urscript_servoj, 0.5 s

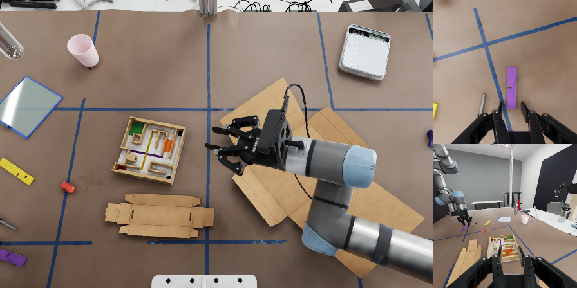R joints 26 -65 86 0 93 17, 422 -23 198, 33 87 -36, 94 -35 0, 41. L joints -14 -62 -110 -144 -98 26, 182 555 15, 0 0 -100, -96 29 0, 46. Camera 189 -20 792, 35 -1 -94, -1 -100 1
servoj([0.4460, -1.1352, 1.4980, 0.0032, 1.6317, 0.2956]) # right
rq_move(136) # right
servoj([-0.2368, -1.0769, -1.9142, -2.5212, -1.7057, 0.4586]) # left
rq_move(120) # left

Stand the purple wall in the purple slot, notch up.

rq_move(138) # right
servoj([-0.2320, -1.0810, -1.9098, -2.5258, -1.7024, 0.4584]) # left
rq_move(123) # left
